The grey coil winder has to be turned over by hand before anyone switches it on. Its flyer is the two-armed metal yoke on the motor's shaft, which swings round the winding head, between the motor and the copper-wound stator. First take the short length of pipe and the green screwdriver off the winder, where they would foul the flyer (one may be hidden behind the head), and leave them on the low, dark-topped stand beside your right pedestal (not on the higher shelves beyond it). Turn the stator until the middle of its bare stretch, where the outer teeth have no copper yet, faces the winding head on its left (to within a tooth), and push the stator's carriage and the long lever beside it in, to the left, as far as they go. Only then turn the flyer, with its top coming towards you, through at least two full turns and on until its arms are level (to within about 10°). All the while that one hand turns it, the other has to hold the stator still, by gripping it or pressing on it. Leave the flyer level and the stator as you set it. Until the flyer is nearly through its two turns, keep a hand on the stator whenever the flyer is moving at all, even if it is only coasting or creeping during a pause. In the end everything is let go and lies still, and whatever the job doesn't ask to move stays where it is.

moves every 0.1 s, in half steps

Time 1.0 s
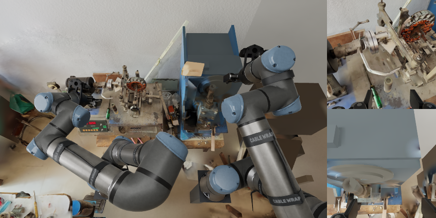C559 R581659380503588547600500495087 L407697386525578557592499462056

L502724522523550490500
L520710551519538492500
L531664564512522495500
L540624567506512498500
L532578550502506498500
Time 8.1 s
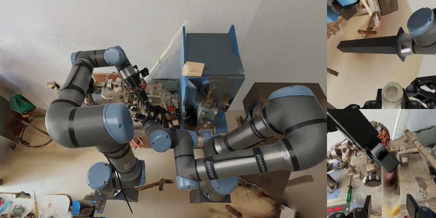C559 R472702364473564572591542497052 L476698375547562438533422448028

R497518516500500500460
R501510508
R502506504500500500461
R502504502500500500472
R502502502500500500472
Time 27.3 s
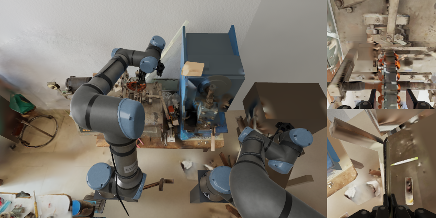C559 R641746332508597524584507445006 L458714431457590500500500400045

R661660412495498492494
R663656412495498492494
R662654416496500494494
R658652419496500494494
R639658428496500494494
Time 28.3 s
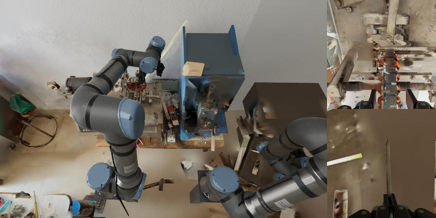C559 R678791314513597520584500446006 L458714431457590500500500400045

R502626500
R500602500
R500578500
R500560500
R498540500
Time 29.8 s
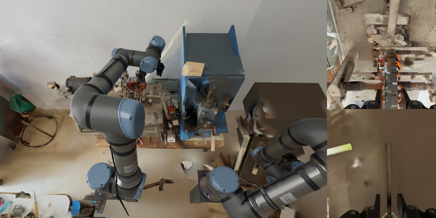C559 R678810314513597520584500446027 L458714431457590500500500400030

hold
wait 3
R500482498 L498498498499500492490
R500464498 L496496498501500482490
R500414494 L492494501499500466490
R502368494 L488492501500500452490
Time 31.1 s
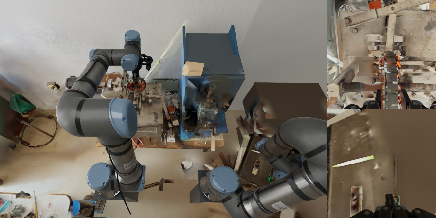C559 R670778318513597521585500447000 L455713431495600499500499400030

R340342583504494498500 L476494502502500430490
R334348586504494498500 L476496502502500430490
R333350588504494498500 L476498502502500430490
R333350586504492498500 L480500502503500438490
R334348586504492498500 L482502499502498446490
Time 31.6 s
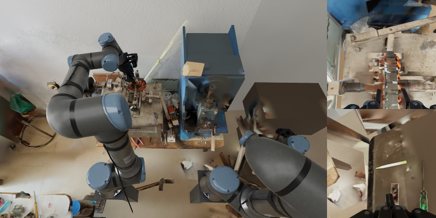C559 R649756330514596523586500449000 L452713431528596499500499400030

R334348586504492498500 L488502499503498464490
R334348586504492496500 L492504499502498476490
R328354582504492496500 L496504498501500488516
R322360581506492496500 L498506498502500494516
R312370576506490496500 L500502500501500508516
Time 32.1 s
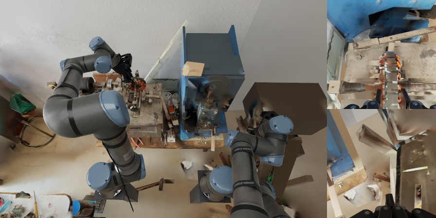C559 R621732345515596526588499453000 L450713431543590500500500400031

R303380572506490496500 L502498502502498520516
R295394565508488495500 L510490505504498546515
R288404560508486495500 L521480506506498570500
R279418550508486495500 L529480506505500590500
R275430543507484493500 L535482505507500604500
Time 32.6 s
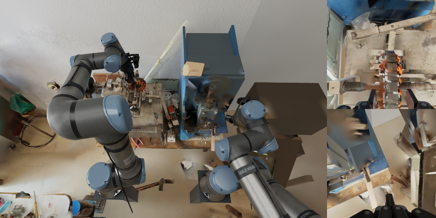C559 R589717356515594529591498459000 L452713432518598501500501400046

R268446533507484493500 L534494503503500610500
R263460528507484493500 L534506499499500612500
R261470524507484493500 L528510500498500596500
R259476520507482493500 L522512498498500578500
R256474516507484493500 L514508499498500552500
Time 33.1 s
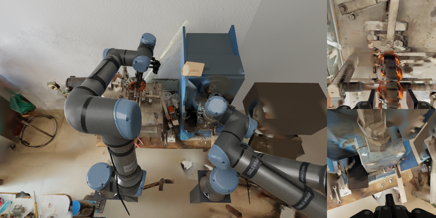C559 R554711361516593534594496467000 L457714431466594500500500400046

R252470514507484493500 L510504499501500532500
R245478523507480491500 L506502500499500518500
R240488533509476491500 L504502500501500508500
R275540567515464485500
R311590598520452480500
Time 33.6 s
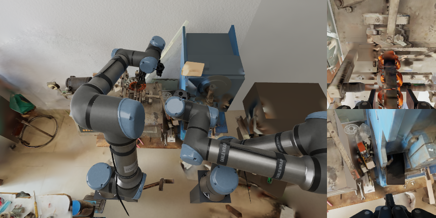C559 R520708365516591539597493476000 L457714431457590500500500400046

R393638617524446476500
R462670628526442474500
R503682628526444476500
R522682627524446478500
R524670618517460485500
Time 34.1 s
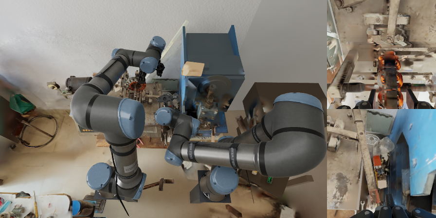C559 R507731384513583554598483503000 L458714431456590500500500400046

R521660615511474489500
R518630595505486494500 L498500500500500500460
R512606577502494498500 L498498500500500500460
R510570551 L498498500500500500460
R505542532
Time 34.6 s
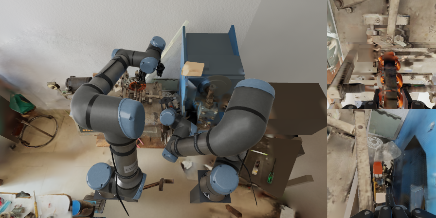C559 R510752399510580559597478513000 L458714431457590500500500400033

R501522518 L498498500500500500465
R501510510 L500498498498500500470
R500504506 L500498498498500500470
L500498498498500500470
hold
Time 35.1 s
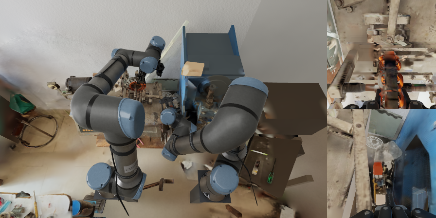C559 R510754400510580559597478513000 L457714431457590500500500400031

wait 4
R488500495500504500500 L498498498499500490490
R473500490 L496496498500500480490
R456500484500514500500 L492492501501500462490
R442500479500522500500 L488488501502500448490
R436500479500528500500 L484488501501500438490
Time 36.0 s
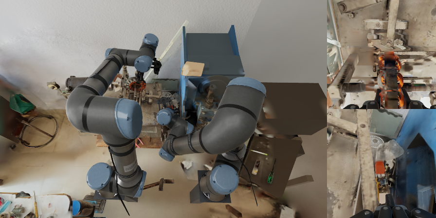C559 R506754399513580558597479508000 L456714431469595499500499400031

R432500480500530500500 L482488501500500430490
R436500483500530498500 L480488502500500428490
R441500485502528498500 L478488502502500426490
R457500489502520498500 L478492502502500426490
R471500492502512500500 L476492502502500424490
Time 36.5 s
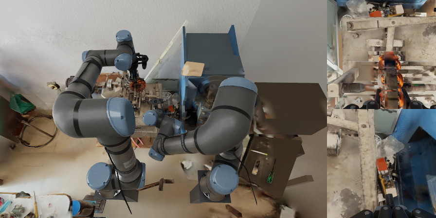C559 R497754397521580556597478495000 L454713431503600499500499400031

R484500495500506500500 L480496502502500432490
R492500497 L482498499503500440490
R494500498 L488500499503498458490
R494500498 L492500499502498474490
R494500498 L496500498501498486490
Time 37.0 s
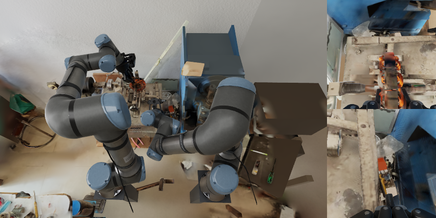C559 R496754396523580555597478492000 L451713431534594500500500400031

R494500498 L498500498502500494490
R494500498
R494500498
R494500498
R494500498
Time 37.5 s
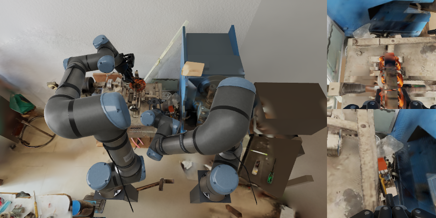C559 R496754396523580555597478492000 L451713431536593500500500400031

R494500498
R494500498
R494500498
R494500498
R494500498
R494500498
R494500498
R494500498 L500500498498500500516
R494500498 L500500498498500500516
R494500498 L500500498498500500516
R494500498 L500500498498500500516
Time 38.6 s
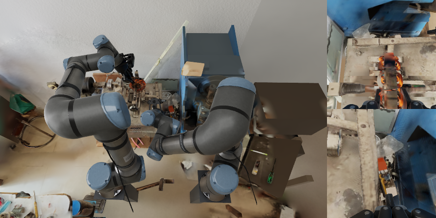C559 R496754396523580555597478492000 L451713431536593500500500400039

R494500498 L498484498500500504514
R494500498 L494466500501500508500
R517492493 L486414499502506520500
R541484487 L480366500501510532500
R520430446502498500500 L453340494500482526460
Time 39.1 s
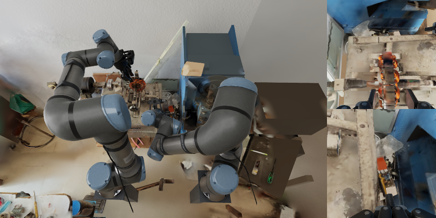C559 R497753396522580555597478492000 L449705431530596499498500400046

R497378410502496496500 L429326486499450516460
R463340435495526510540 L412356477500420500460
R440318473486554527540 L401386470503398486490
R425316518479580542540 L404436456504388478465
R420318549474598550540 L409474445504384476480
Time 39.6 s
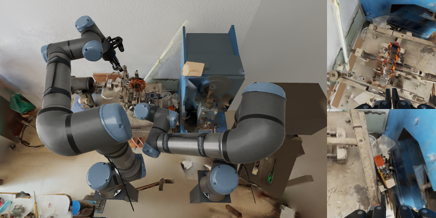C559 R491732389524585547596486476021 L437685428527596511537499407006

R417322565472606554532 L414512435504382476494
R416326571472608554517 L420536426504382476494
R412338581470608555506 L425558420504384476500
R411348592470608555506 L427574416504384476500
R409370610470608555500 L429578416504388478500
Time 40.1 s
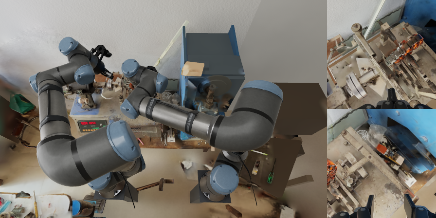C559 R478706401517596522570504429046 L424690417527592530584493446000

R406390628470610555500 L431580415504390478500
R400406655472612552500 L442568431505408482500
R394414675472614548500 L453556444503424486500
R409474664471600561500 L469536462503450490500
R425532643472586573500 L480522478502470494500
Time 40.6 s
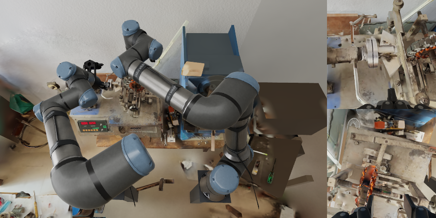C559 R462693423495600503518504402046 L416700407519589542598485487000

R455590592480556570500 L489512487500484496500
R476626550489530565500 L496506494500492498500
R484624521496512547500 L498502498
R484612505499504532500
R488578499499500518500
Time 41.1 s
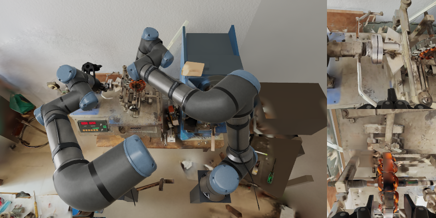C559 R457707432467594500500500400046 L415701406518589543598484492000

R490552499499500510500
R494530498500500504460
R498516498500500502460
R500510498500500500460
R500506498
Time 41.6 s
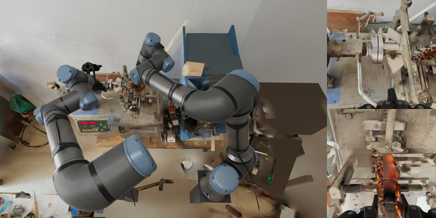C559 R456713432463593500500500400032 L415701406517589543598484493000

R500504498500500500468
R502502498500500500470
R502502498500500500470
R502502498500500498470
R502502498
R502502498
R502502498
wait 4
R492502497
R482502497
R472502496
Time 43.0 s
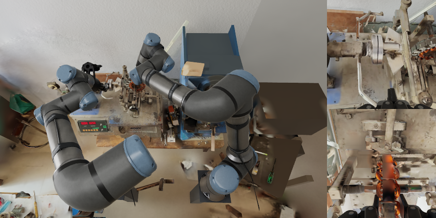C559 R456713431463593500500500400030 L415701406517589543598484492000

R464502497
R468502497
R472502496
R480502498
R486502497
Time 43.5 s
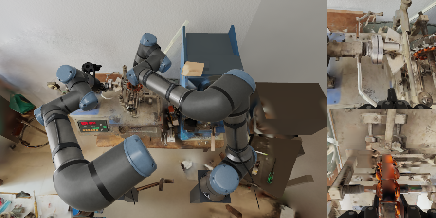C559 R452713431463593500500500400030 L415701406517589543598484493000

R492502497
R494502497
R496502496
R496502496
R496502496
R496502496
R496502498
R496502498
R496502496
R498502496
R498502496
L500514502
R500502498 L502528504
L501560510
L501590516
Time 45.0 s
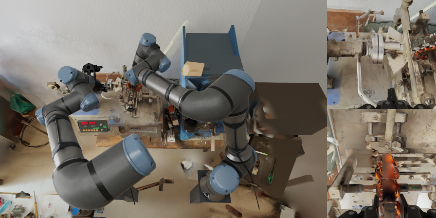C559 R451713431463593500500500400030 L415704406517589543598484492000

L500592520496500500500
L500588520
L501576510500500500500
L502568498506500500500
L507592485518500501500
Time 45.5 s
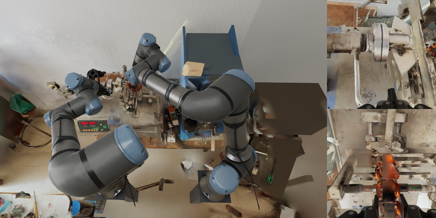C559 R451713431463593500500500400030 L415715409517589542598484493000

L508618479528500500500
L504636506536500501500
L501648532542500501500
L498624546536500501500
L496598548530500500500
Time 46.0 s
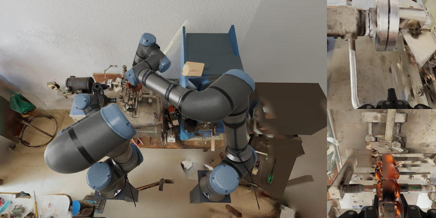C559 R451713431463593500500500400030 L415736411517580558599486490000

L499564534520500500500
L498538522512500499500
L500506504506500500500
L501480490
L507424465
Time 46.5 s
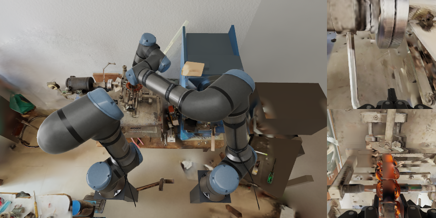C559 R451713431463593500500500400030 L415741414517576563598487489000

L511376443
L512330455486500501500
L512300471470500502500
L508280501450500502500
L508268525434500501500
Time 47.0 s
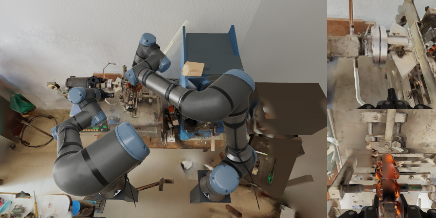C559 R451713431463593500500500400030 L416716410517582555599486490000

L507296586428500502500
L506328640428500500500
L503392686438500501500
L502448717448500500500
L501490733462500501500
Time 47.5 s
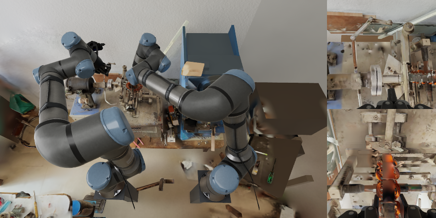C559 R451713431463593500500500400030 L416693431517595524598483496000

L500514739470500500500
L499526759472500500500
L497530777470500500500
L497572681448500500500
L497612581426500500500
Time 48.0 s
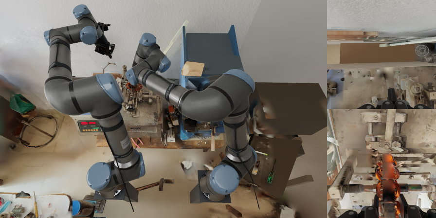C559 R451713431463593500500500400030 L415697468517598506598483499000

L498620506426500500500
L499610464434500499500
L500562452458500499500
L502518452480500500500
L504454431504500500500
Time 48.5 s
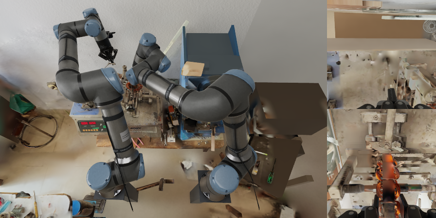C559 R451713431463593500500500400030 L415710466518596479598483504000

L505404411524500500500
L505376371540500501500
L504368333550500502500
L505400297556500501500
L505434269558500503500
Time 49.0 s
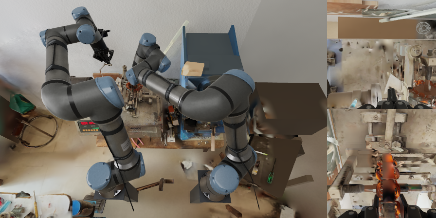C559 R451713431463593500500500400030 L416693445517598498598483500000

L504494257560500503500
L504546253562502503500
L506612275562502501500
L505662299564502501500
L508708351562500501500
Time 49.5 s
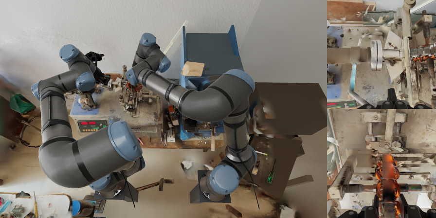C559 R451713431463593500500500400030 L416698413517595526599484495000

L512740397562500501500
L505740467560500501500
L500730524558500499500
L496682552548500500500
L493642565538500499500
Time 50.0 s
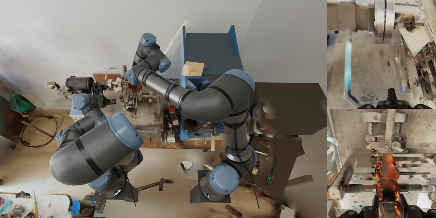C559 R451713431463593500500500400030 L415734407517581556599486490000

L496596550526500500500
L499558534516500499500
L499530518508500499500
L501516508
L500508504
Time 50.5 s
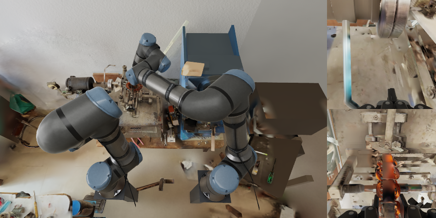C559 R451713431463593500500500400030 L415743412517576563598487489000

L500504500
hold
hold
hold
hold
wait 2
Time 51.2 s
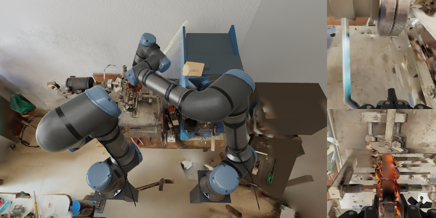C559 R451713431463593500500500400030 L415744412518576563598487489000

hold
hold
hold
L502484494
L503470486502500500500
L507422465
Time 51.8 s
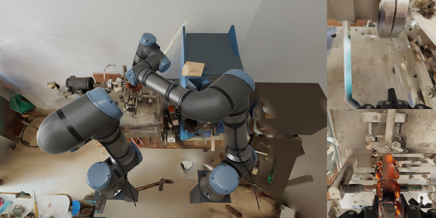C559 R451713431463593500500500400030 L415742411517576563598487489000

L512378445
L513334459488500501500
L514304479472500502500
L511286509454500502500
L511274531440500501500
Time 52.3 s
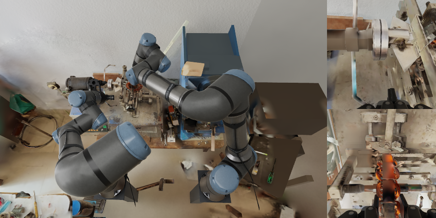C559 R451713431463593500500500400030 L416719408517581555599486490000

L509292580434500501500
L508312624430500502500
L506368670438500501500
L503418704444500501500
L502464725456500500500
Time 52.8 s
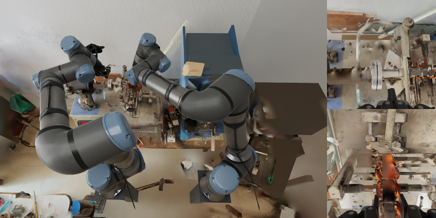C559 R451713431463593500500500400030 L416693428517595526599484495000

L501496735466500499500
L501514757468500501500
L498522773468500501500
L499568681448500500500
L499614582430500500500
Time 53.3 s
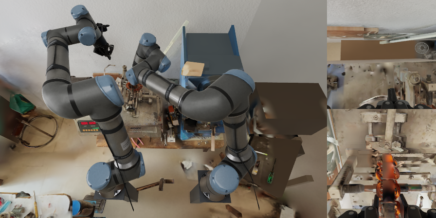C559 R451713431463593500500500400030 L415693461517598510599483498000

L501622510432500500500
L502612472440500499500
L503568460462500499500
L505528457482500499500
L507474437506500500500
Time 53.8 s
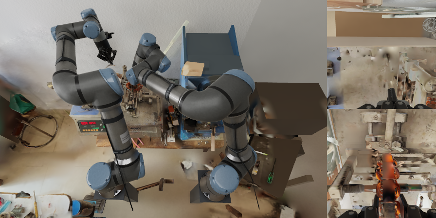C559 R451713431463593500500500400030 L415708461518596480598483504000

L509432417522500500500
L508404381538500501500
L507396347548500502500
L507424315554502502500
L507452291558502501500
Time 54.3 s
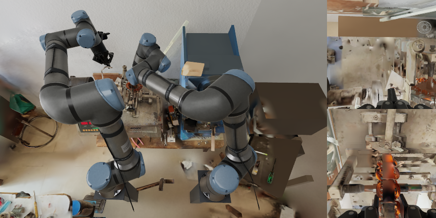C559 R451713431463593500500500400030 L415695442517598499598483500000

L506508283560502501500
L506556283562500501500
L506614305562500501500
L508658329564500501500
L508696379562500501500
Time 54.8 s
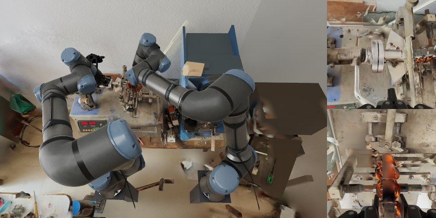C559 R451713431463593500500500400030 L415701414517595527598483495000

L510720423562500501500
L505714486558500501500
L501702532556500499500
L498658550546500500500
L497620556536500499500
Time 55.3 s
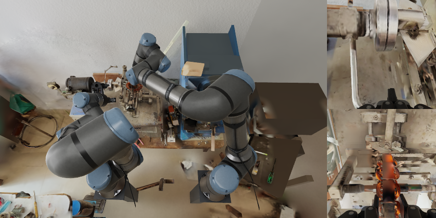C559 R451713431463593500500500400030 L415734410517581557599486490000

L499578542524500500500
L500546528514500499500
L502508506508500499500
L503482490
L509424465
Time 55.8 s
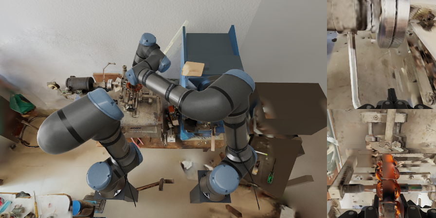C559 R451713431463593500500500400030 L415740414517576563599487489000

L514376445
L514330455486500501500
L514300471470500502500
L510280503450500502500
L510268525434500501500
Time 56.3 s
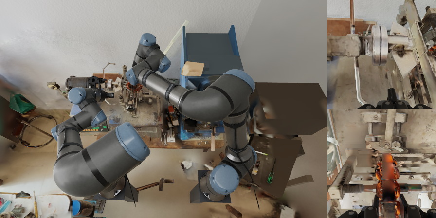C559 R451713431463593500500500400030 L416720409517580557599486490000

L509296588428500500500
L508328640428500500500
L505394688438500499500
L502448719448500500500
L501490735462500499500
